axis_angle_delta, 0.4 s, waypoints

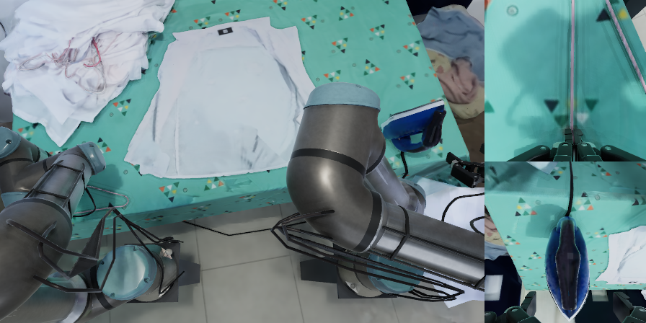R 262 -498 247, 77 21 -60, -24 97 3, 88. L 271 571 18, 0 0 -100, -96 28 0, 4. Camera -12 46 1013, 32 -1 -95, -2 -100 0

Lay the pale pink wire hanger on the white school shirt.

right position: 0.0 0.0 0.0
left position: 5.8 -10.6 11.8; rotation: 0.00 0.00 1.00 25.9; gripper: 0.0
